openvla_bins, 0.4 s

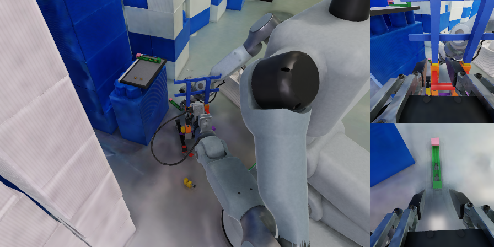R -10 -98 1370, -34 29 89, 74 -50 44, 45. L 26 -70 984, -20 -53 82, 98 -15 14, 33. Camera 1000, 0 -67 -75

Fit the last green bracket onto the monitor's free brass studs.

125 131 138 128 128 128 117 128 128 128 128 128 128 86
